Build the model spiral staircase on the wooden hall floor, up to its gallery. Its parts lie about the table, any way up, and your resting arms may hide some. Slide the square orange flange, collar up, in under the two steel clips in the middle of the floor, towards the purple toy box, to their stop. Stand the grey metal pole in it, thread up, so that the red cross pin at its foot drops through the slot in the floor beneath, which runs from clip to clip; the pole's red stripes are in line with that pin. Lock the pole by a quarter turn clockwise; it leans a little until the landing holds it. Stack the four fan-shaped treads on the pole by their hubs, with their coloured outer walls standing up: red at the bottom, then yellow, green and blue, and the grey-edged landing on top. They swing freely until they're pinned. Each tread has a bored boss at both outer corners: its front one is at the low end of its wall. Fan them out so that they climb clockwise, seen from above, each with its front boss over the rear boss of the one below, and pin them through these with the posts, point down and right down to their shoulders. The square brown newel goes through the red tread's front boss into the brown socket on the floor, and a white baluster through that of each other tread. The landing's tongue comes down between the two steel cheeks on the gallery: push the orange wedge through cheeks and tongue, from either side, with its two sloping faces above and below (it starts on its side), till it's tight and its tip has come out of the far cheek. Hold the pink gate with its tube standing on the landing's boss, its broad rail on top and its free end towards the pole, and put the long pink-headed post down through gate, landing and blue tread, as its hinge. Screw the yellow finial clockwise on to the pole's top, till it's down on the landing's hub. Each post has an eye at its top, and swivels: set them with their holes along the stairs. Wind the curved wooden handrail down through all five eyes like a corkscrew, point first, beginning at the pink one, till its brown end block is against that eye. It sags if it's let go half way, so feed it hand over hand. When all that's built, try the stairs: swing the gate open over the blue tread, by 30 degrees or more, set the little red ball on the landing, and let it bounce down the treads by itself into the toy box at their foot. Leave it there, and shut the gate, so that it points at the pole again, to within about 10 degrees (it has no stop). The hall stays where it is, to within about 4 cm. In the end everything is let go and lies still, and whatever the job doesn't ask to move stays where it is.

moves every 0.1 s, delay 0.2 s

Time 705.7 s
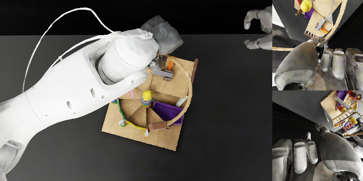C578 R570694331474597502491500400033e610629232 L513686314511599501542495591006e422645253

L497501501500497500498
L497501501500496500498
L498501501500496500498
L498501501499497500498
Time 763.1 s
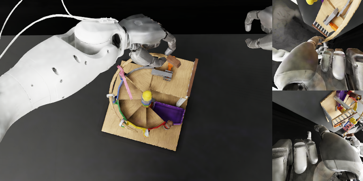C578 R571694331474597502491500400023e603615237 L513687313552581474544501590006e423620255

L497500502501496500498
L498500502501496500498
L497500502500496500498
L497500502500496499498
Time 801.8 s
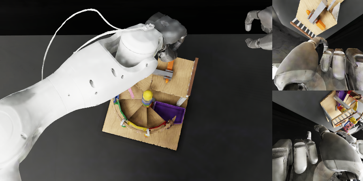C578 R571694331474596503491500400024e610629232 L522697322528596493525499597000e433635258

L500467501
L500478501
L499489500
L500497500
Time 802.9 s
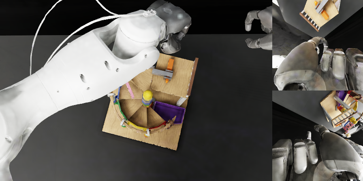C578 R571694331474596503491500400024e610629232 L521681321528596493525499597000e429628257

L491482492
L494489496
L498497499
hold
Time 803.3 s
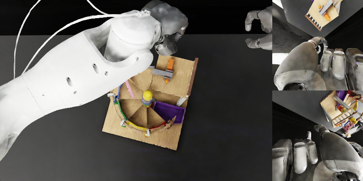C578 R571694331474596503491500400024e610629232 L518676319528596494525499597000e426626256

hold
hold
L499503497e499498500
L497510488497498503500e499492499
L491519479492497507500e501485499
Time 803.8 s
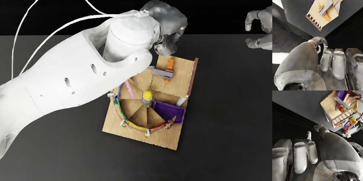C578 R571694331474596503491500400024e610629232 L518676318528596493525499597000e425624256

L483526472489495510500e501479497
L473530469488493513500e500475496
L466529469488491513500e500475495
L464524473489490512500e500477494
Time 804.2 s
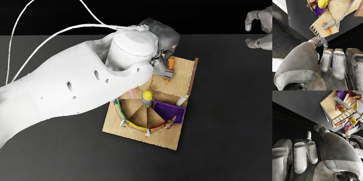C578 R571694331474596503491500400024e610629232 L508689305512597477513521597000e425616255

L468518479491492511500e500482495
L480510487495495507500e500490497
L492503496499498502500e500496499
hold
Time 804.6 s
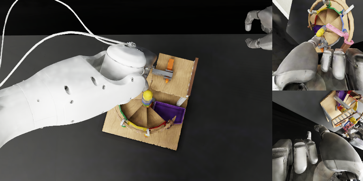C578 R571694331474596503491500400024e610629232 L497696297503594467500533595000e425610253

hold
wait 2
L501502500
L500503500
L500504500e511488499
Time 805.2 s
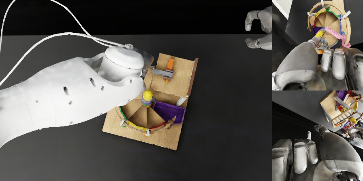C578 R571694331474596503491500400024e610629232 L497697297503595468499532595000e426608253

L500504500e515484499
L501501501
L500503500
L500503500e512491499
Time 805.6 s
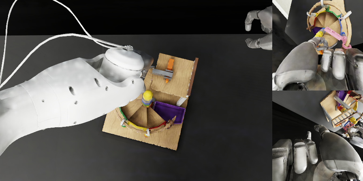C578 R571694331474596503491500400024e610629232 L497698297503595468500532595000e429605252

L500504500e515488499
L501502501500500501500
L500503500
L500503500
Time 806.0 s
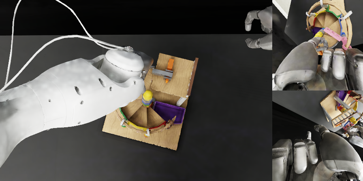C578 R571694331474596503491500400024e610629232 L497700297503594467499533595000e433602252

L499502500e510491498
L498502499e512488497
L498501499
L497502498
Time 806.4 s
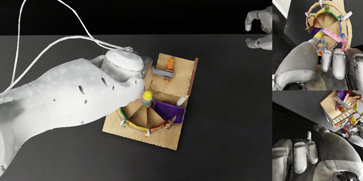C578 R571694331474596503491500400024e610629232 L497700297502594467499533594000e435601252

L498501498
L497501499e506493498
L497502499e508492498
L499501498
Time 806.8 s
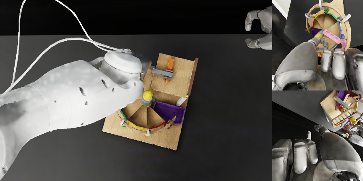C578 R571694331474596503491500400024e610629232 L495701296503594467499533594000e436599251

L498501498
L497502499
L497502499
L498502498
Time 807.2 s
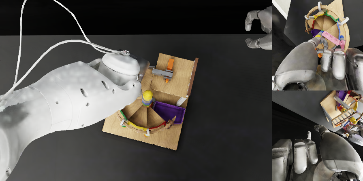C578 R571694331474596503491500400024e610629232 L494702295502594467499533594000e437598251

L498502498
L497501499e504496498
L497501499500499500500e505495498
L498501498
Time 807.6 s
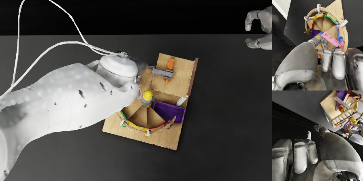C578 R571694331474596503491500400024e610629232 L493703294503594467499533594000e437597251

L498502498
L497501499
L496500499
L497500499
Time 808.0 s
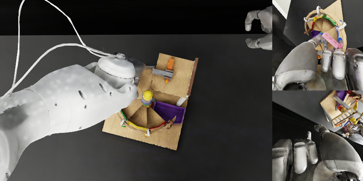C578 R571694331474596503491500400024e610629232 L492703294503594467498533594000e437596250

L497500499
L497500499
L497500499
L497500499
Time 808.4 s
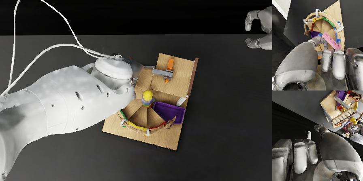C578 R571694331474596503491500400024e610629232 L490703293503594467498533594000e436596250

L497500499
L497500499
L496500499
L497500499e503496498
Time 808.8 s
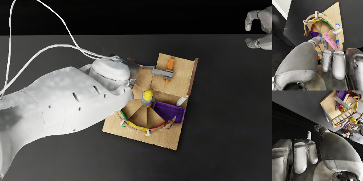C578 R571694331474596503491500400024e610629232 L489703293503594467498533594000e435595249

Le505496499
hold
hold
hold
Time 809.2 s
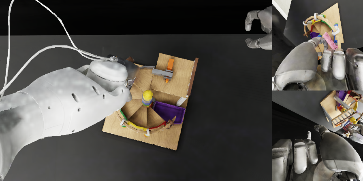C578 R571694331474596503491500400024e610629232 L488703292503594467498533594000e436595249

L503496500
L505492500
L503483500
L501476500
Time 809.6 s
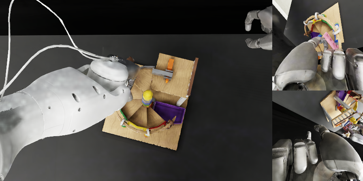C578 R571694331474596503491500400024e610629232 L490701292503594467498533594000e436593248

L500486501
L500497501
hold
hold
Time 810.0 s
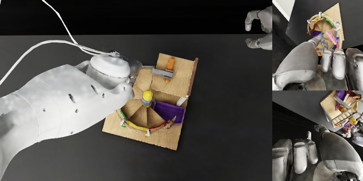C578 R571694331474596503491500400024e610629232 L490696293503594467498533594000e435590246

L495493500
L490486500
L483476500
L477468500
L482473501
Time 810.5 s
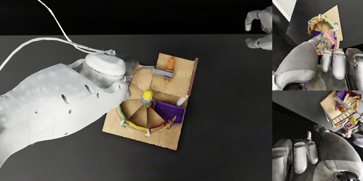C578 R571694331474596503491500400024e610629232 L486690292503594467498533594000e432587243

L488482501
L494492500e487502496
L498498500e491505500
hold
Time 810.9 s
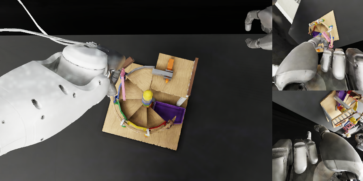C578 R571694331474596503491500400024e610629232 L480681293503594467498533594000e426583238

hold
hold
L500500502e499501501
L500502507502501498500e496505503
L500504515504502496500e491511505
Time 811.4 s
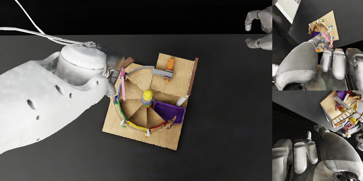C578 R571694331474596503491500400024e610629232 L480681293503594467498533594000e424585238

L499506522506502494500e487517508
L497509527507502493500e484522509
L492512531508502492500e481526509
L486516534510502492500e478531508
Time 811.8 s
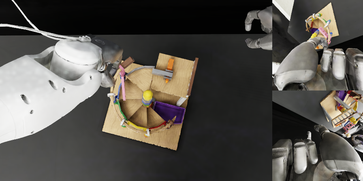C578 R571694331474596503491500400024e610629232 L479685304511597477505522597000e418593241

L478519535511501493500e475535506
L469524534511501494500e474537502
L459529532512500496500e474539499
L448535527511500499500e474540495
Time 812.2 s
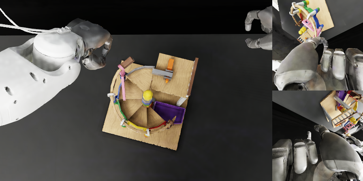C578 R571694331474596503491500400024e610629232 L470692318519598492509507599000e409606243

L439540519510500501500e474540490
L431544510509500504500e474539485
L424548500508501507500e476536481
L419550488506501509500e478532478
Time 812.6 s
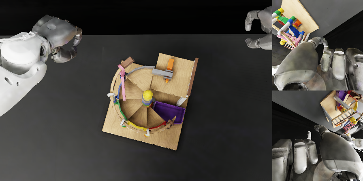C578 R571694331474596503491500400024e610629232 L440711327515598510510488599000e397624238

L417549477503502511500e479528476
L418547468501503512500e482524474
L420543461499503513500e484520474
L425538457497504513500e486516475
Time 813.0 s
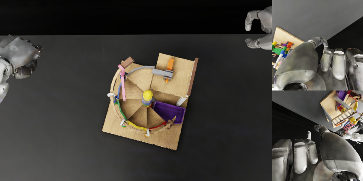C578 R571694331474596503491500400024e610629232 L408729319501599515516485598000e389635230

L434531455496504512500e488512477
L443525457496503510500e490508479
L454518463496503508500e493506483
L467512471497503506500e495503488
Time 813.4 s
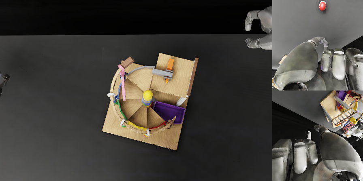C578 R571694331474596503491500400024e610629232 L379743300484598511524494597000e384641220

L481506484498501503500e497501493
L493502494e499501498
hold
hold
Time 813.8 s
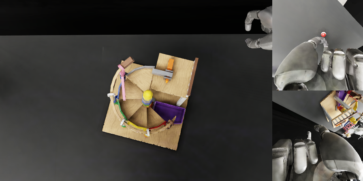C578 R571694331474596503491500400024e610629232 L370746293478597508526498596000e382642216

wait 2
L500500500500500500540
L500500500500500500540
L500500500500500500530
L500500500500500500510
hold
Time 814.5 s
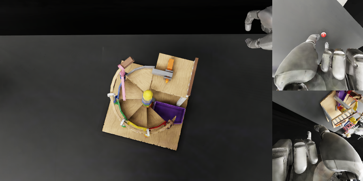C578 R571694331474596503491500400024e610629232 L370746293478597508526498596040e382642216

hold
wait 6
L500502500
L500503500
L500504500
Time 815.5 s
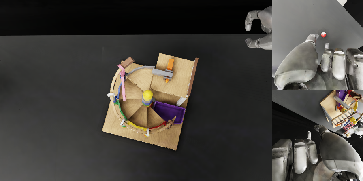C578 R571694331474596503491500400024e610629232 L369746293478597508526498596043e382642216

L499503501
L499502501500500501492
L500503500500501501492
L499504500
